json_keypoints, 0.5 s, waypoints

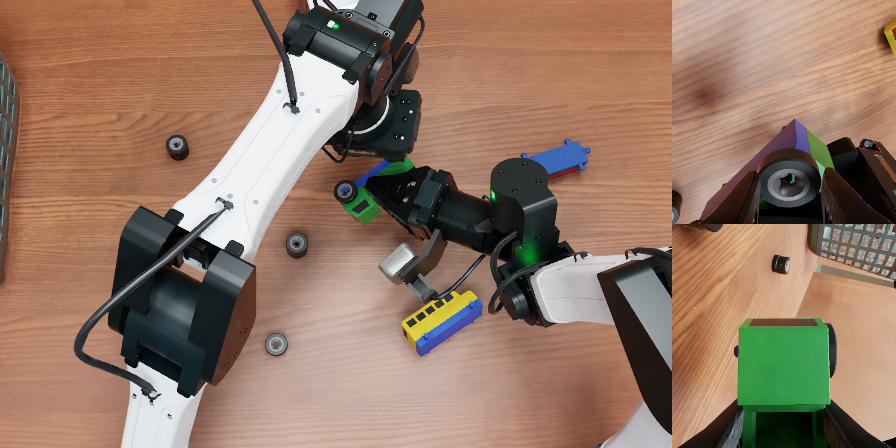R 352 -16 104, 49 83 -28, 0 31 95, 32. L 381 -27 153, 4 -32 -95, -26 -92 30, 27. Camera 24 60 916, 33 -3 -94, -4 -100 2
{"right": {"points": [293.3, -115.7, 137.5, 351.8, -24.4, 79.9, 352.0, -8.2, 128.8]}, "left": {"points": [376.0, 10.9, 266.4, 374.9, -48.8, 159.7, 387.2, -5.4, 145.7]}}

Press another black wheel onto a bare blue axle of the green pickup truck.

{"right": {"points": [292.7, -116.5, 138.8, 351.2, -19.7, 97.5, 351.0, -13.5, 116.5]}, "left": {"points": [377.1, 13.0, 263.4, 373.8, -44.6, 156.0, 384.9, -4.3, 142.9]}}
